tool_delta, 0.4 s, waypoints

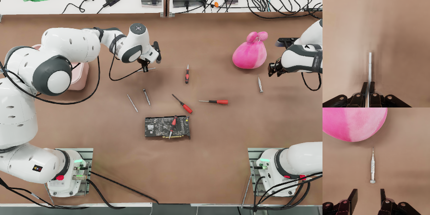R 580 888 480, 0 100 0, 100 0 1, 39. L -106 1022 593, 1 100 2, 19 2 -98, 4. Camera 1051, -1 95 32, 100 1 0

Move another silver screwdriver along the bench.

R499500500500500500499 L548535450498499499496
